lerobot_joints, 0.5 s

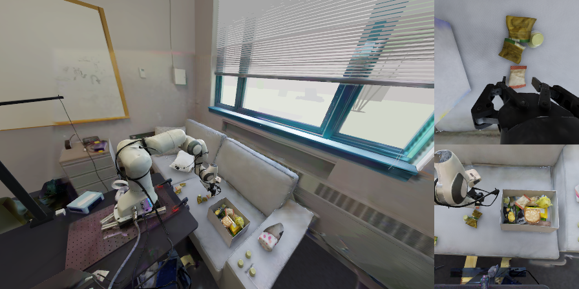R joints 4 82 -2 -85 3 164 9, 555 22 41, -8 0 -100, 16 99 -1, 69. Camera -73 -677 1075, 62 64 -45, 74 -67 6
{"j1.pos": 3.9, "j2.pos": 81.7, "j3.pos": -1.6, "j4.pos": -85.2, "j5.pos": 3.0, "j6.pos": 163.5, "j7.pos": 9.2, "grip.pos": 84}

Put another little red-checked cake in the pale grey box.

{"j1.pos": 3.7, "j2.pos": 86.9, "j3.pos": -1.6, "j4.pos": -78.6, "j5.pos": 2.9, "j6.pos": 162.4, "j7.pos": 8.9, "grip.pos": 84}
